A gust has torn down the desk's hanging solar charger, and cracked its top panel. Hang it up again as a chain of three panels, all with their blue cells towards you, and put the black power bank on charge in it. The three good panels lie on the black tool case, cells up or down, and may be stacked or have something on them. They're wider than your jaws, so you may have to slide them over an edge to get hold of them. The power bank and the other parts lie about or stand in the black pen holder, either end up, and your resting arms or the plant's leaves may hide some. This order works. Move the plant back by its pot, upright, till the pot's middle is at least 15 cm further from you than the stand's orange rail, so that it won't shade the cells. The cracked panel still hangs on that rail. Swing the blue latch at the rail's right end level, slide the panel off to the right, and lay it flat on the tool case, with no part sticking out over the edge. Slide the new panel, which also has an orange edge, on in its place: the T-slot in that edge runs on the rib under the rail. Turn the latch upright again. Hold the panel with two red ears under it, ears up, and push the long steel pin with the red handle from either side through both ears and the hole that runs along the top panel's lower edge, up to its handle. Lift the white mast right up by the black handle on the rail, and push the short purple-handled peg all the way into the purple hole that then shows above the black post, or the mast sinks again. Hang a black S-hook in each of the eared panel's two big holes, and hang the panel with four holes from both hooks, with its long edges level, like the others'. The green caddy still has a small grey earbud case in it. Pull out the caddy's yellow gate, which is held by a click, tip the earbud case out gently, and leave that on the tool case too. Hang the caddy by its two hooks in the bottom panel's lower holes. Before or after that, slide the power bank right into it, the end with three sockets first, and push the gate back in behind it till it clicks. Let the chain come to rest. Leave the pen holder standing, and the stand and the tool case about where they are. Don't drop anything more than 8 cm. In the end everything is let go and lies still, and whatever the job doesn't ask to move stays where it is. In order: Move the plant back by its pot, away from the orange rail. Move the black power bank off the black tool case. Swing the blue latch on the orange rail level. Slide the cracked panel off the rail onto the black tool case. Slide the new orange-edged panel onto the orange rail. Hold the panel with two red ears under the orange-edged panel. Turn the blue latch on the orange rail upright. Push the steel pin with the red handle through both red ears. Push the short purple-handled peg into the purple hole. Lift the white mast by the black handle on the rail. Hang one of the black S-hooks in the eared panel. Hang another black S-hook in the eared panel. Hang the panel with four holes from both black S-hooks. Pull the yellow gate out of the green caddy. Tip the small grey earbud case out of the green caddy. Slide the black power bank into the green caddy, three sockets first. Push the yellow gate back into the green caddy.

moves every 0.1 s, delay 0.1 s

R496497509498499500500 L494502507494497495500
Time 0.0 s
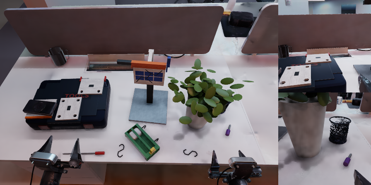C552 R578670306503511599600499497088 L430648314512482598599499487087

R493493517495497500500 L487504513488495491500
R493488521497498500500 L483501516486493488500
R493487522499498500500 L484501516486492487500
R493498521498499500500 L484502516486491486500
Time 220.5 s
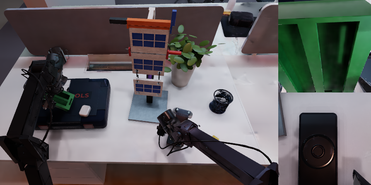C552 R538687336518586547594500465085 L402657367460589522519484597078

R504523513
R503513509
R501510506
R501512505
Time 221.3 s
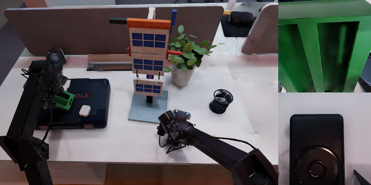C552 R540698340518587546593500464085 L402657367460589522519484597078

R502508502
R502509503
R501507502
R501504501
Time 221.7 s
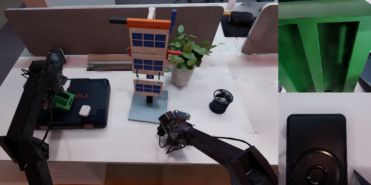C552 R540701341518587546593500464085 L402657367460589522519484597078

R501501501
hold
hold
hold
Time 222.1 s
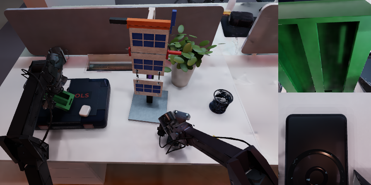C552 R540701341518587546593500464085 L402657367460589522519484597078

R501501500500500500460
R501501500500500500460
R500500500500500500460
R500500500500500500460
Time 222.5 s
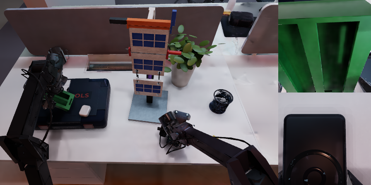C552 R540701341518587547593500464070 L402657367460589522519484597078

R500500500500500500460
R500500500500500500460
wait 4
R500485499 L511494493500500498490
R500470499499498500490 L521487486500501495490
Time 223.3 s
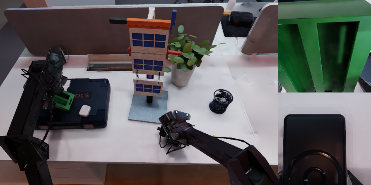C552 R540701341518587546593499464070 L402657366460589522519485597078

R501463500 L525483483501501494490
R501470501500494499490 L527480482502501494490
R502483496497489498490 L528481481501501494490
R502490495496489498490 L525485483500501494490
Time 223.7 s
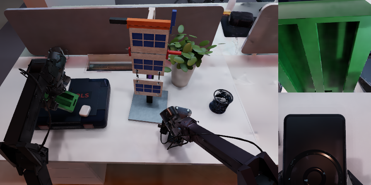C552 R540693340516588544595498469070 L410651361466591523520483596078

R501491495496487498490 L526487483500500493490
R501492495496484498490 L529487481500500493490
R500492497497487499490 L525490484501501494490
R501493496497486499490 L527494485501501493490
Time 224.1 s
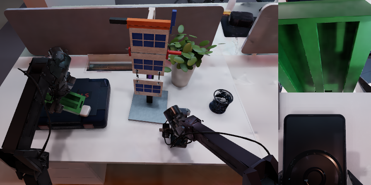C552 R541692337510592539599495486070 L420646354474594523521482596078

R501494494496483499490 L530499485500501492490
R500493495498486500490 L524500489500501494490
R500494495498486500490 L526504490500501494490
R500494494497484500490 L530509489499501493490
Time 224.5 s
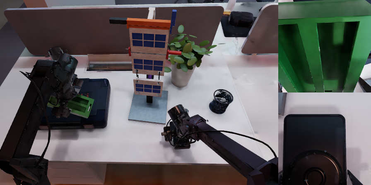C552 R541692335504594535600494504070 L430646349482596523522481596078

R499494495498486501490 L527507492500501493490
R500494495499486501490 L526511493500501493490
R500494494499484501490 L528515493500500493490
R500494495499486501490 L528515494500501493490
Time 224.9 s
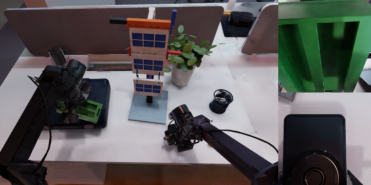C552 R541692332497595531597495522070 L439650345489597521522482596078

R499494494499485502490 L529515495500501493490
R499494493499484502490 L530517494499501493490
R499494494499485502490 L528515494499501493490
R499495494500485503490 L529515494498501493490
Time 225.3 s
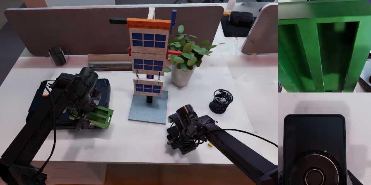C552 R542691329491596527592498540070 L449657342496598518523483596078

R499495492500483504490 L531517494498501493490
R498494494500485503490 L529516493498501493490
R498494494501484504490 L529517493498500493490
R498494493501483504490 L530518493497500493490
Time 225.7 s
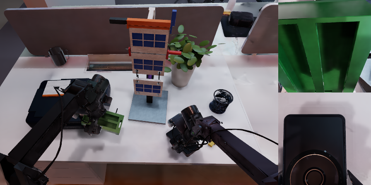C552 R543691326484596522583501556070 L459664339504599515524485596078

R498494494501485504490 L529516493497501493490
R497494493502485505490 L530517493496501493490
R497494491502483506490 L531520492496501494490
R497494493502485506490 L529518492496501494490
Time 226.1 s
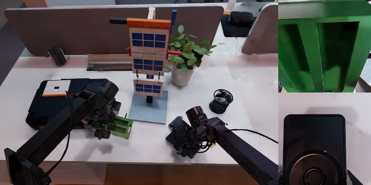C552 R543691323476595519571504570070 L469670336510599511525487596078

R496494493503485506490 L530518492495500494490
R497494492503483506490 L531520492495500494490
R496494493504485506490 L529519491495500494490
R496494493504485507490 L530518491494500494490
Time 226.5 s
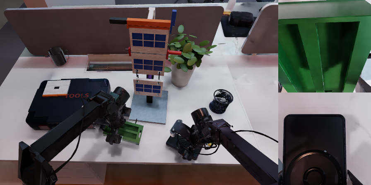C552 R544691321469594516557505582070 L480678333516599505526491596078

R496493492505484508490 L532518492494500494490
R495493494505485508490 L530517491494500494490
R495494493505485508490 L530516491494500494490
R494494493506486508490 L529516491494499495490
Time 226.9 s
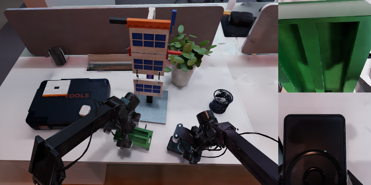C552 R544691318461591514542504591070 L490685330521598498527496596078

R494494494506487507490 L528516491494500495490
R494493497504491506490 L519508494496500496490
R491500500503494505490 L512508497498499497490
R489506500502496505490 L508511497498499498490
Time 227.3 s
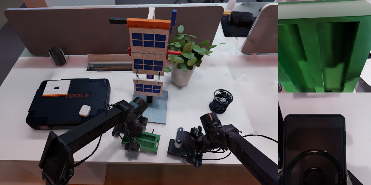C552 R544691316456589514530500595070 L497690328524597493527500596078

R489508501501497505490 L508513496498500498490
R489506501501498505490 L506512495498500498490
R489503501501498504490 L506509496498500498490
R490502501501498504490 L506507496498499498490
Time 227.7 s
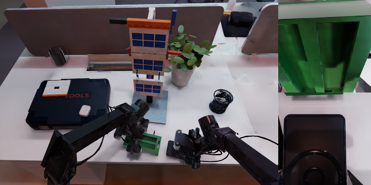C552 R543696316455588514528500596070 L499694327524597493527500596078

R491502501500498504490 L506507496498499498490
R491503500500499504490 L506507495497500498490
R490503500500499504490 L505508495497500498490
R491500500500499504490 L504505495
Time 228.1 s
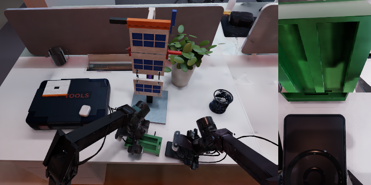C552 R542699316455588513527499596070 L500697327525597493527501596078

R493497500500499504490 L504502496
R494495500500499504490 L503501496
R494495500500499504490 L503501496
R494495499500499504490 L503501496
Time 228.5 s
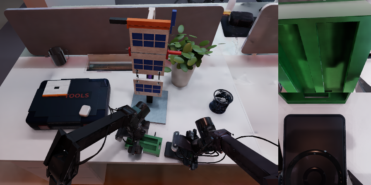C552 R542699316455588514527499596070 L500698327525597492527501596078

R494495499500499504490 L502501497
R495496500500499503490 L501500498
R497497501
R498497501
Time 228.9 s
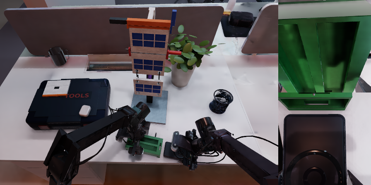C552 R540699316452587513526500597070 L500698326526596491527502596078

R499498501
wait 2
R499499500
R498498500
R497498500
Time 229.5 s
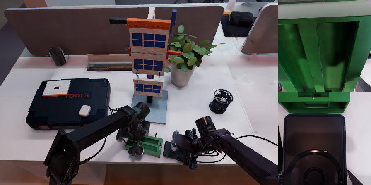C552 R540698316451586513526500597070 L500698326526596491526502596078

R497498500499501499490
R495499501
R494500501
R496502502
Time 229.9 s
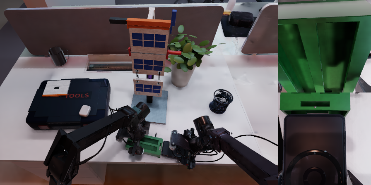C552 R538697316451586512526501597070 L501698326526596491526502596078

R496503503
R495502504
R495501504
R494501504
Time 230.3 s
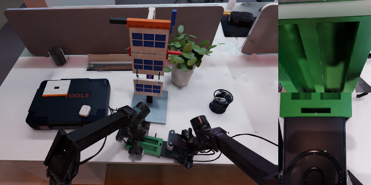C552 R536697317452587512526501597070 L500698326526596490527503596078

R493501504
R494501504
R494501504
R493501504
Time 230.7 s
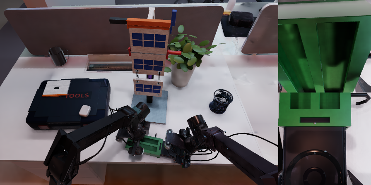C552 R533697317452587512526501597070 L500698326526596490527503596078

R494501504
R494501504
R493501504
R494501504
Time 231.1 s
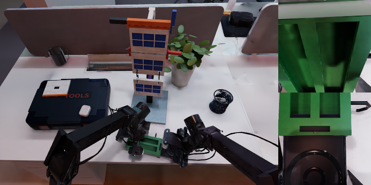C552 R531697318452587512526501597070 L501698326526596490527503596078

R494501503
R493501504
R493501504
R493501503
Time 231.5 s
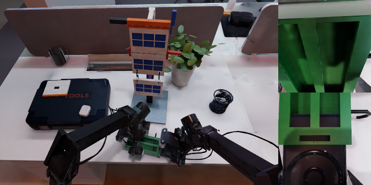C552 R529697319452587512526501597070 L500698326526596491527502596078

R493501503
R493501503
R493501503
R493501503
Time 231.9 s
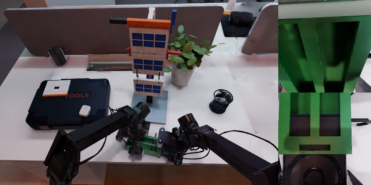C552 R526697319452587512526501596070 L500698326526596491527502596078

R493501503
R493501503
R492501504
R493501503
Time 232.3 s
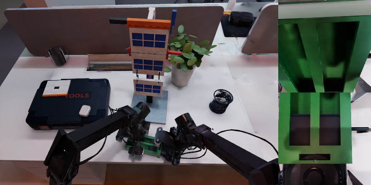C552 R524697320452587512526501596070 L500698326526596491527502596078

R496501503
R499501502
R499501502
R500501502
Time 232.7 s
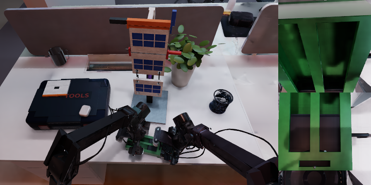C552 R522697320452587512526501596070 L500698326526596491527502596078

R500501502
hold
hold
R500501501501500500514
R501501501501500500513
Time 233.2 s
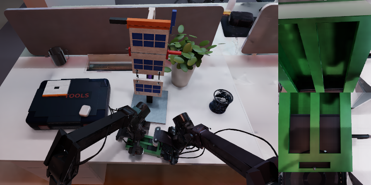C552 R522697321452587512526501596071 L501698326526596491527502596078

R501501501500500500511
R502502498
R502502498
R502502498
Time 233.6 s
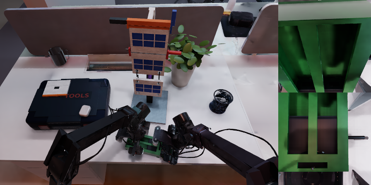C552 R522697321451586513526500596082 L500698326526596491526502596078

R501501498
R512500495500499506500
R522498493500499513500
R527495494503499517500
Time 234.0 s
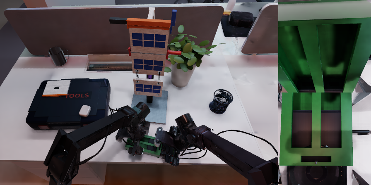C552 R525698319448584512527503596082 L500698326526596491526502596078

R523492496506499518500
R521494496507498518500
R519496496506498518500
R511497498505498512500
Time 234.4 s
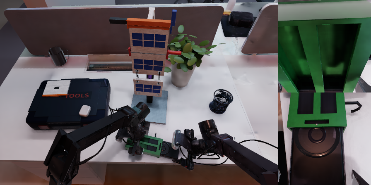C552 R535697317431570516527504596082 L500698326526596491526502596078

R508497498505498511500
R509499498505499511500
R511502498503500510500
R506501499503499507500
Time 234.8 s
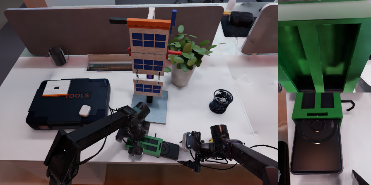C552 R540697316422559520527503596082 L500698326526596491526502596078

R504500498503499507500
R505500498503499507500
R506501498503500507500
R506501498503500507500
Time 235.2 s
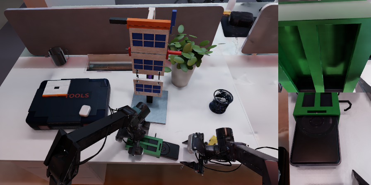C552 R543697315417552522527502596082 L500698326526596491526502596078

R506501498503500507500
R503500498503500505500
R500499498502499503500
hold
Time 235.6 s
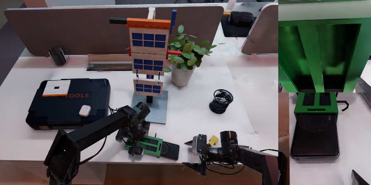C552 R545698315415546524527500596082 L500698326526596491526502596078

hold
hold
hold
R499500500500500501460
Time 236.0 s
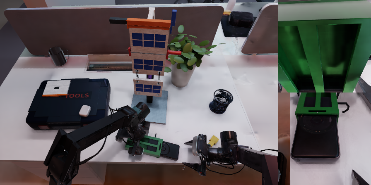C552 R544698315414545524527500596082 L500698326526596490526502596078

R498500500500500501460
R497501501500500500460
R496501501500500500466
R495501500499500500478
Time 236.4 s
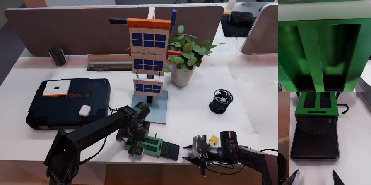C552 R544697315414544524527499596029 L500698326526596490526503596078

R496502500499501500492
R495502501
R493501503
R492499503501500500500
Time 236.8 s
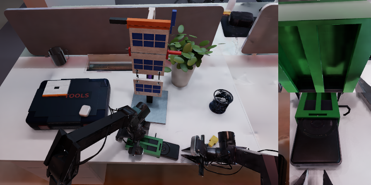C552 R542698315413544524527500596015 L500698326526596491526502596078

R492498503501500501500
R491497503501501502500
R490496503501501502500
R485496505501500502500
